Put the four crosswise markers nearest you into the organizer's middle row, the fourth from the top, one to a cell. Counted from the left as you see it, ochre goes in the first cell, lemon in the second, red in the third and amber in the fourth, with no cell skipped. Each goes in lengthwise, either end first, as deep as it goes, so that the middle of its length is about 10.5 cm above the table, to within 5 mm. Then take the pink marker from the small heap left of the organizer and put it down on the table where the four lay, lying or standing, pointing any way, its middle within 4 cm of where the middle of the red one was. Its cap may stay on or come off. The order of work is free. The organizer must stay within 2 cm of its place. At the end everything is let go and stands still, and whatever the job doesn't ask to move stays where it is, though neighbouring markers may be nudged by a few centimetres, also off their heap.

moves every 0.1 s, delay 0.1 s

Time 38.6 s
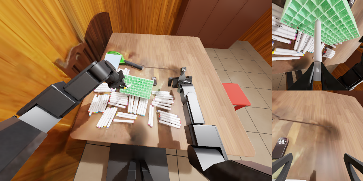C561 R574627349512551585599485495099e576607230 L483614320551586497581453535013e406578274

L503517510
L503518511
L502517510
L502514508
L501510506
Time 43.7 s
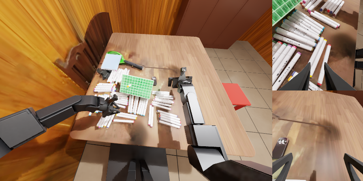C561 R574627349512551585599485495099e576607230 L472637288570571500518482403027e382569250

L484515478508513500500
L485516478507512500500
L486517480506511500500
L487517482505509501500
L488513486502505501500
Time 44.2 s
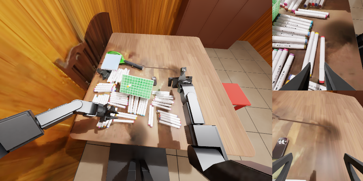C561 R574627349512551585599485495099e576607230 L469644282572570496495500400027e381568249

L491512489
L491513492499501502500
L493514492
L495512492e501505494
L495511492e501505493
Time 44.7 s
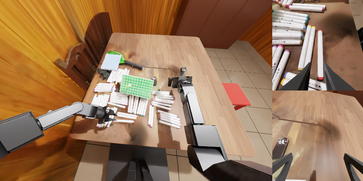C561 R574627349512551585599485495099e576607230 L465649280570571495492500400027e381569249

L499509494500500500500
L500508497
L499506496
L499504496
L500502495
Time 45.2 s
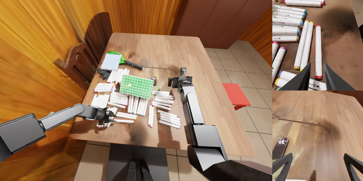C561 R574627349512551585599485495099e576607230 L465651279570571495492501400027e382570248

L500502495
L500502495
L500502495
L500501497
hold
hold
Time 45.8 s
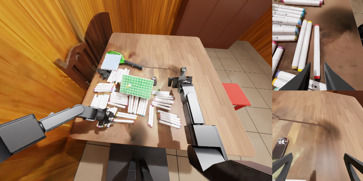C561 R574627349512551585599485495099e576607230 L465652278570571494492500400027e383571248

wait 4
L502507501
L504512501
L504512500499499500500
L501510499
L498511498
L499510497
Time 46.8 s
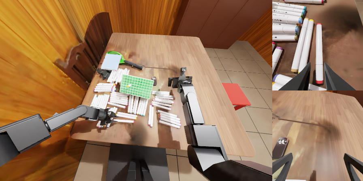C561 R574627349512551585599485495099e576607230 L466656280571571496493501400027e385573248

L500507497
L500506497
L499508497
L499509497
L500508497
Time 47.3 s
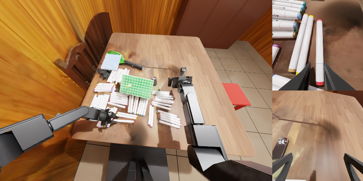C561 R574627349512551585599485495099e576607230 L466659280571571496493501400027e386575249

L499505497
L499502497
L499501497
L499501497
L499501497
L499501498
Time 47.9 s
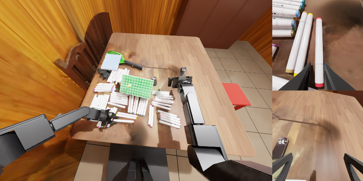C561 R574627349512551585599485495099e576607230 L466660279571571495493500400027e386575249

hold
hold
hold
L499500500500499500474
L499500500500499500474
L499500499500500500489
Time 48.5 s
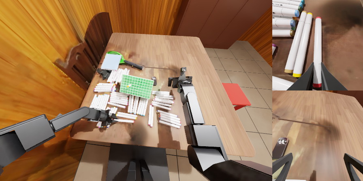C561 R574627349512551585599485495099e576607230 L466661279571571496493500400013e386575248

L499500499500500500489
L499500500500500500489
L499482500499498500490
L500465502498497501490
L502459505496495500490
L501461513495490500490
L502469513493488501490
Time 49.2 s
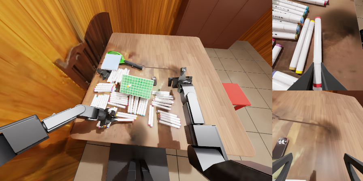C561 R574627349512551585599485495099e576607230 L467650280569572496505489401013e383572247

L503471511492488501490
L502473511492487501490
L502472512492486501490
L501473510491487502490
L502472510491487502490
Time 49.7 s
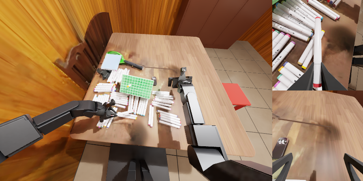C561 R574627349512551585599485495099e576607230 L467640285566575499532470410013e381569245

L503471512492487501490
L504470511492487501490
L503471511492487502490
L504470510492487501490
L504469511492487501490
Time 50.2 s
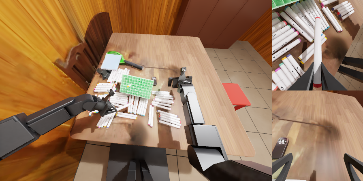C561 R574627349512551585599485495099e576607230 L468630290561579500557455432013e379568244

L504468512493487501490
L506468513493487500490e503504501
L508466514493487500490e506506503
L509467515493487499490
L515466513493488498490
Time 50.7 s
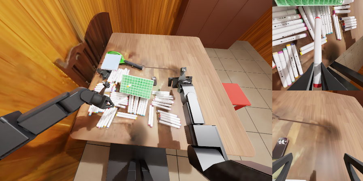C561 R574627349512551585599485495099e576607230 L465621293556583498577448462013e380569245

L512465517494487500490
L512464516494488499490
L512465515494488499490
L511466515494487500490
L512466514493487499490
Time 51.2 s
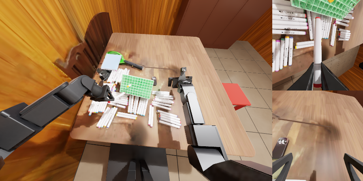C561 R574627349512551585599485495099e576607230 L466610299551586496586449497013e384571252

L512466514493488499490
L510468515494488500490e508487533
L510469515495489500490e507483534
L507477514496492502490
L511483512496493500490
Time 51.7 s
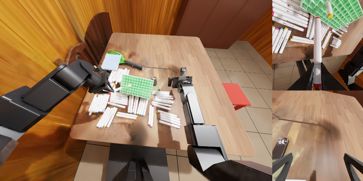C561 R574627349512551585599485495099e576607230 L468599305549587495584454527013e389568265

L512493512497495499490
L511499514498498499490e508495516
L509506515e507496513
L506507518
L510508514
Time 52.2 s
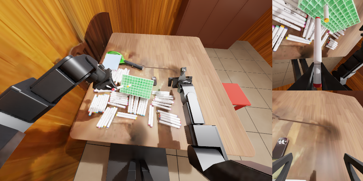C561 R574627349512551585599485495099e576607230 L472600309550586493583455533013e393568271

L511509512
L510508511
L509508511
L506504508
L505503507
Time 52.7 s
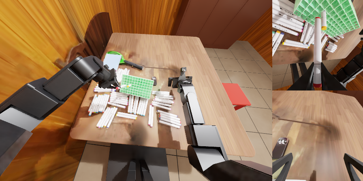C561 R574627349512551585599485495099e576607230 L475605313550586493583455533013e396570273

L505503508
L506503508
L505501505
L504501506
L504502507
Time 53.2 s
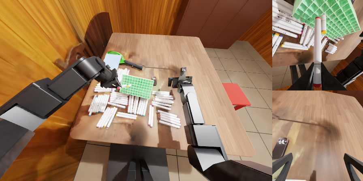C561 R574627349512551585599485495099e576607230 L476607315550586493583454533013e398571273

L505503507
L505503506
L504500505
L503499503
L504498502
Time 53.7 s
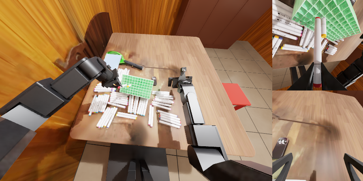C561 R574627349512551585599485495099e576607230 L476609317550586493583455534013e399571274

L504498502
L504498502
L504497502
L503497502
L501498502
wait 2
L501501501
L501502502
L501502502
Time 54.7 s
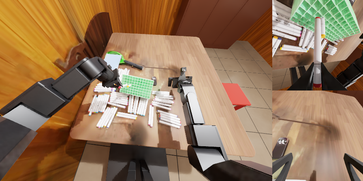C561 R574627349512551585599485495099e576607230 L477609317550586494583454533013e399571274

L500503502
L500502502
L500502501
L501501501
L501501501
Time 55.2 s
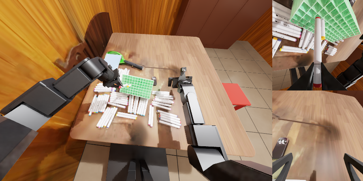C561 R574627349512551585599485495099e576607230 L477610318550586494583454533013e400572274

L500501502
L500502502
L500502501
L501501501
L500501501
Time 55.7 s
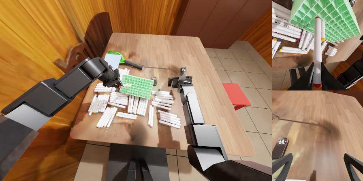C561 R574627349512551585599485495099e576607230 L478611319550586494583454533013e400572274

L500501502
hold
hold
hold
hold
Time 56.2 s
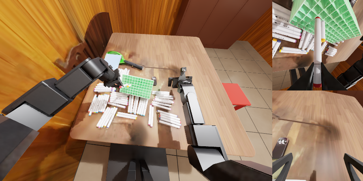C561 R574627349512551585599485495099e576607230 L478611319550586494583454533013e401572275

L501504503
L502508506
L502511508
L502511509
L502512510
L502514511
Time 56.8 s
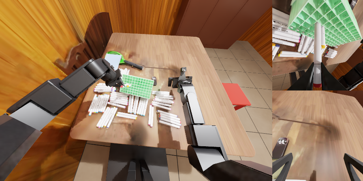C561 R574627349512551585599485495099e576607230 L479616323551586494583454532013e403573276

L502516512
L502516512
L502514512
L501512511
L500508509
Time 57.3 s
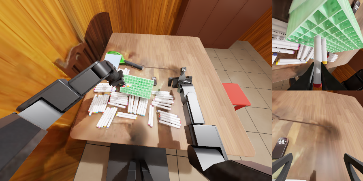C561 R574627349512551585599485495099e576607230 L481623328551586494582454532013e407575277

L500506507
L499505507
L500505507
L499504506
L500504505
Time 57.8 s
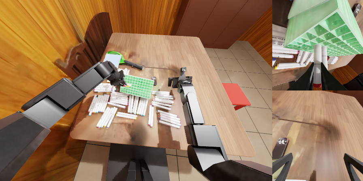C561 R574627349512551585599485495099e576607230 L481626331551586493582454533013e409576279

L500504506
L500504505
L499501503500499501516
L498499502500499501516
L499499502500499500513
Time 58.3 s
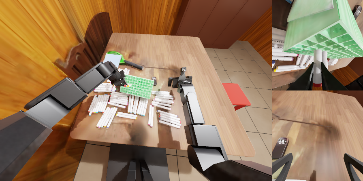C561 R574627349512551585599485495099e576607230 L482628332551586494582454533025e410576279

L499498502
L499498502
L500498501
L499498501
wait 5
L495486495
L490474490
L492472487505506498500
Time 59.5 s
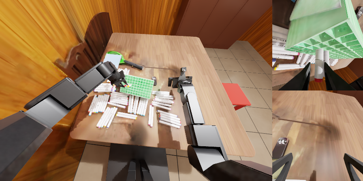C561 R574627349512551585599485495099e576607230 L482625330550586492582455535027e408575278

L487478488508508499500
L488491484508510499500
L493499481509513497500
L493509477509514498500
L491516476509515499500
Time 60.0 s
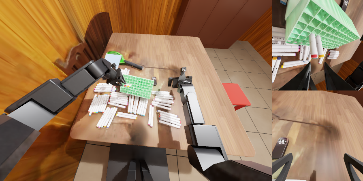C561 R574627349512551585599485495099e576607230 L479618326554584498584446510027e400572274

L492516476509516499500
L492515477510515499500
L492516476510515498500
L492516475509516499500
L491517476508515499500
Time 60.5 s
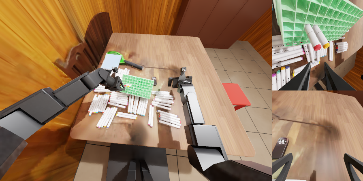C561 R574627349512551585599485495099e576607230 L477623318559581500578444473027e393572266

L492516477509515499500e489500483
L489518478509515500500
L491517477508514498500
L487518481509513500500
L486521478508514500500
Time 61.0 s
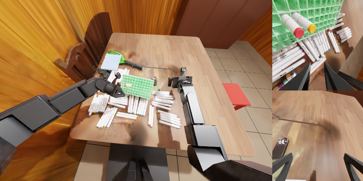C561 R574627349512551585599485495099e576607230 L478626310564577500561449439027e389571261

L488521478508515499500
L488521479508514500500
L487520479508513500500
L488519478508514500500
L487520478508514500500
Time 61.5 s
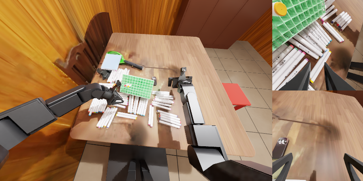C561 R574627349512551585599485495099e576607230 L476632303567574498537463415027e387570259

L488519478508514499500
L487519478507514500500
L488519478507514500500
L489517479508514499500e497503491
L489517477508514499500e497503489
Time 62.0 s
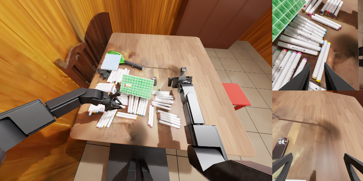C561 R574627349512551585599485495099e576607230 L474638294569572492508481402027e386570258

L491516480508512498500
L493514483508512498500
L493516483507511499500
L494517483505510499500
L496513485502506500500
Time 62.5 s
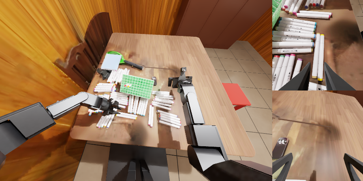C561 R574627349512551585599485495099e576607230 L472644289571570490486501401027e386571256

L496514487
L497515489
L496516491498501501500
L496515491
L500514491
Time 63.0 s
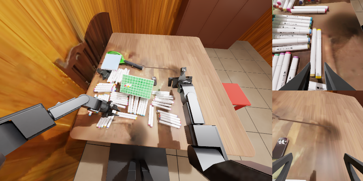C561 R574627349512551585599485495099e576607230 L470648288570571489484501401027e387572256

L501513492
L502513491
L500511491
L500508490
L500506490
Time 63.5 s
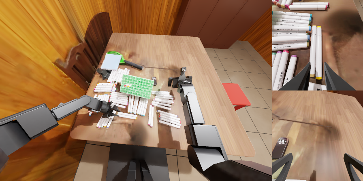C561 R574627349512551585599485495099e576607230 L470651288570571489484501401027e388573256

L501506490
L501506491
L501505491
L501504493
L501502496
L500501499
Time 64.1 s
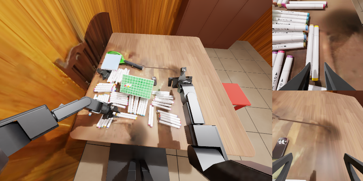C561 R574627349512551585599485495099e576607230 L470652286570570488483500401027e388573256

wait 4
L500503499501501500500
L500506499
L501507498
L500508499
L499508499
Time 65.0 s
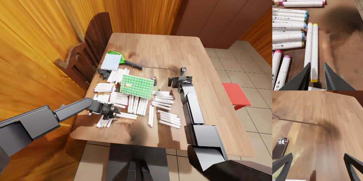C561 R574627349512551585599485495099e576607230 L470655285570571488482501402027e389574256

L499508500
L500505500
hold
hold
hold
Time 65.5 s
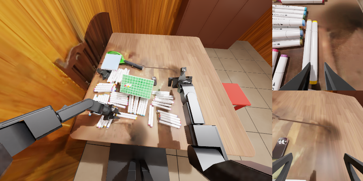C561 R574627349512551585599485495099e576607230 L470657285570571488482500402027e390575257

hold
L499501499
L499503499
L499505498
L500505498
L500506496
L499506494
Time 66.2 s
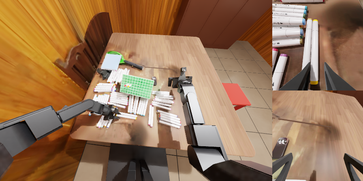C561 R574627349512551585599485495099e576607230 L470659285570571488483501402027e390576256

L499506495
L500505497
L500503498
hold
hold
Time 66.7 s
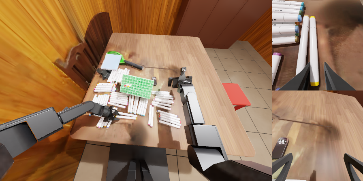C561 R574627349512551585599485495099e576607230 L470661284570571488483501402027e391576256

hold
L500500499499500500474
L500500499499500500474
L501500501500500500488
L500500501500500500489
L500500501500500500489
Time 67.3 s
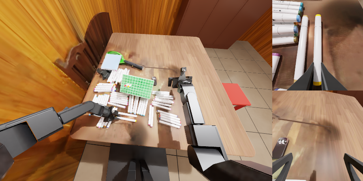C561 R574627349512551585599485495099e576607230 L470661283570570487482500402013e390576256

hold
L500483502499499501490
L500466502498498501490
L498460506497494500490
L496461510496490500490
L492470509493488502490
